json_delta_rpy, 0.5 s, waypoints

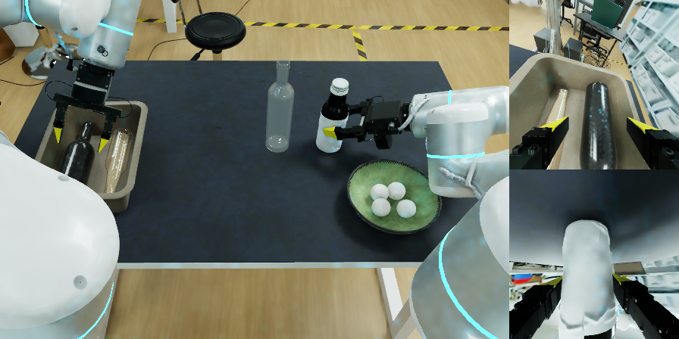R 820 -183 75, 32 85 -41, -94 35 1, 64. L 712 392 108, -58 29 -76, -2 93 37, 82. Camera 44 17 789, 66 -2 -75, -1 -100 1

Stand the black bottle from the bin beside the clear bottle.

{"right": {"position": {"x": -1.1, "y": -1.8, "z": -3.1}, "rotation": {"roll": -0.3, "pitch": 0.1, "yaw": -0.1}, "grip": 0.29}, "left": {"position": {"x": -8.0, "y": 25.6, "z": -63.6}, "rotation": {"roll": -3.6, "pitch": -0.1, "yaw": 0.0}}}
